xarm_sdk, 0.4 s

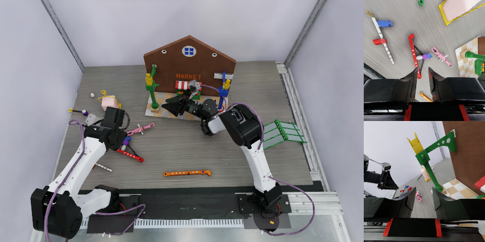R 416 87 131, 38 89 24, 84 -23 -49, 46. L 244 285 115, 45 30 -84, 81 -53 25, 28. Camera -162 7 966, 50 1 -87, -1 -100 -2
right.set_servo_cartesian([416.4, 87.0, 131.5, -63.9, -57.2, -45.4])
right.set_gripper_position(458)
left.set_servo_cartesian([243.6, 285.2, 115.3, 163.6, -29.0, 65.2])
left.set_gripper_position(278)

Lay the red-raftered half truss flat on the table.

right.set_servo_cartesian([416.5, 87.0, 131.7, -64.0, -57.3, -45.3])
left.set_servo_cartesian([225.6, 307.1, 81.9, 168.6, -27.5, 70.6])
